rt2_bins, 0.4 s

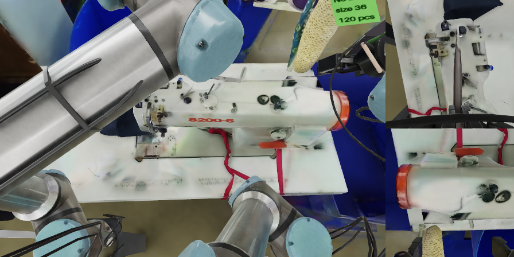R 372 -364 413, 45 1 -89, -1 100 1, 88. L 375 -17 409, 0 0 -100, 99 -16 0, 11. Camera 9 -4 851, 43 -2 -90, -1 -100 2

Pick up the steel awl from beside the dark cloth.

0 128 128 128 128 128 128 0 128 127 128 128 128 125 255
